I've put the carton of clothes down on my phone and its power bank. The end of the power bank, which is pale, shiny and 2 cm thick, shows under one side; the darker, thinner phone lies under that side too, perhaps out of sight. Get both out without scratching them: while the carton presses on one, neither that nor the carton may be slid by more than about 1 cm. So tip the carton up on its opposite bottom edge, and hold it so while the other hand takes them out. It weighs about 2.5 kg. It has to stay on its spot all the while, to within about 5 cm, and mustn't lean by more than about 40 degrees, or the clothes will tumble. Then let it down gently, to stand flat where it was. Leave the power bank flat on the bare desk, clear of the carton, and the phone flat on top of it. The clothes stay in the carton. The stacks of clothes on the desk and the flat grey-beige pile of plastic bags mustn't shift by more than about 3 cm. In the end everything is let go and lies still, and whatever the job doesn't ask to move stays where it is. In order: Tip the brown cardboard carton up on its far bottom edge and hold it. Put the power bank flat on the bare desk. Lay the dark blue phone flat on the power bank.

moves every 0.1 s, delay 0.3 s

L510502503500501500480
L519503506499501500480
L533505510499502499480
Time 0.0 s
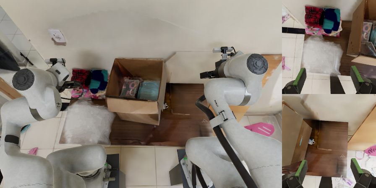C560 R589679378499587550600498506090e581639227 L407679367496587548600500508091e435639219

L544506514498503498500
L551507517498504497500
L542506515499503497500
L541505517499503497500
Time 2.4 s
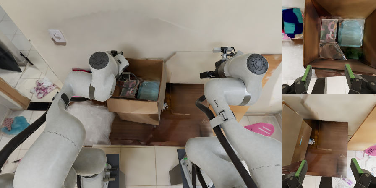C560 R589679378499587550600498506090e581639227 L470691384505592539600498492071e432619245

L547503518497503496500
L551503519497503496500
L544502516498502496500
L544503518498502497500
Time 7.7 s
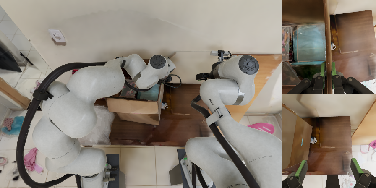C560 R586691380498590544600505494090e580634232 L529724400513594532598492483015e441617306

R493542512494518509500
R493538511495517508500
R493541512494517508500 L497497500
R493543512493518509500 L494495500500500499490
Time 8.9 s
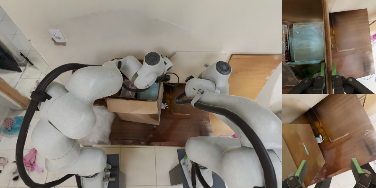C560 R579728387493596529582522447090e578615264 L527722400521594528597484482015e440616304

R486541517493517509500 L455476506503498494490
R485537517494516509500 L457478506503498495490
R485540518493516509500 L455478506503497494490
R486542519493517509500 L454479506502498494490
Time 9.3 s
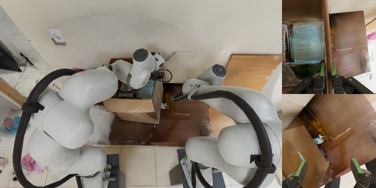C560 R578740389490596524570524433090e578612278 L520717401527593526596477482015e439614296

R488539518494516508500 L456481506502498495490
R488542518494517508500 L454481507502498495490
R487544518494517508500 L453482507502498494490
R489539517495514507500 L455483507502498494490
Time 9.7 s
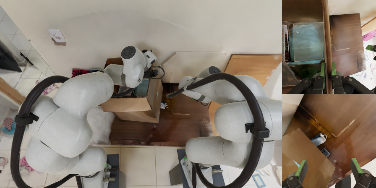C560 R574752391484597519557525422090e578611295 L512713403533591526594471483015e438612290

R489541518494514507500 L453484507502498494490
R488543519494515508500 L452485507501498493490
R487539518495514507500 L454486507501498494490
R484542517495514507500 L452487507501498493490
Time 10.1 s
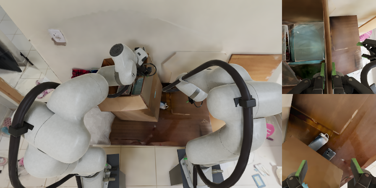C560 R571763394479597516541523412090e577615311 L504710404539589525592465483015e437612286

R482544517494515508500 L452488507502498493490
R484539516495514507500 L456490506502498493490
R484541517495515508500 L459491506502498494490
R484542517495516508500 L462493506502498495490
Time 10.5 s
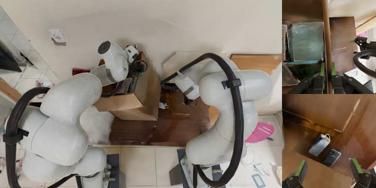C560 R566775397474596513525520405090e575620325 L496706406544586524590458484015e435611284

R485538516496514508500 L466494505502498496490
R482539516495514508500 L469495505502497497490
R479540516495516509500 L472496504502497497490
R479536515495515509500 L475497504502498497490
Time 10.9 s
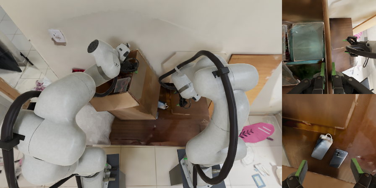C560 R561787399469594511509515401090e574628338 L489704407549584523587454484015e434611283

R476537515495516510500 L478497504502498498490
R474538515494517511500 L480498504503498498490
R475533514495516510500 L481498503503498499490
R475531514495515509500 L482499503503498499490
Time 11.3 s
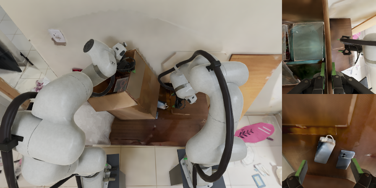C560 R556798401464593511494509401090e574637347 L487704407550583523587452485015e433611282

R476527513496514508500 L482499503503498499490
R477523512496513508500 L482499503503498499490
R481517511497510507500 L482499503503498499490
R484513510498508505500 L482499503503498499490
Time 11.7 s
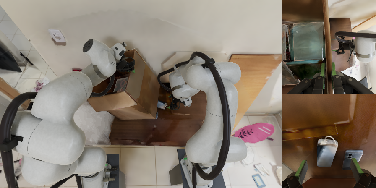C560 R550808404459591511481503402090e574646355 L486704407550583523586452485015e433611282

R486510510500506504500 L482499503503498499490
R487508508500505503500 L482499503503498499490
R488507507500503502500 L482499503503498499490
R490507506 L482499503503498499490
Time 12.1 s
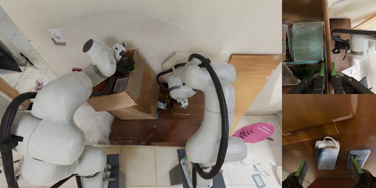C560 R545813405457589511474500403090e573651358 L486704407550583523586452485015e433611282

R492505506 L482499503503498499490
R492505505 L482499503503498499490
R492505505 L482499503503498499490
R493504505 L482499503503498499490
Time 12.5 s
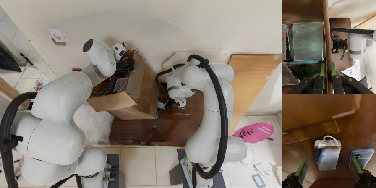C560 R542815406455589511474499404090e573654360 L486704407550583523586452485015e433611282

R494503504 L482499503503498499490
R496502504 L482499503503498499490
R497501503 L482499503503498499490
R498501503 L482499503503498499490
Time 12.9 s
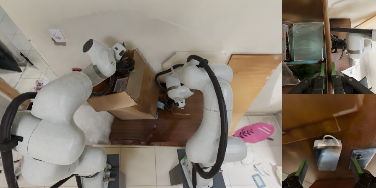C560 R541816406455588511473499404090e573655360 L486704407550583523586452485015e433611282

R498501503 L482499503503498499490
R498501503 L482499503503498499490
R498501502 L482499503503498499490
L482499503503498499490
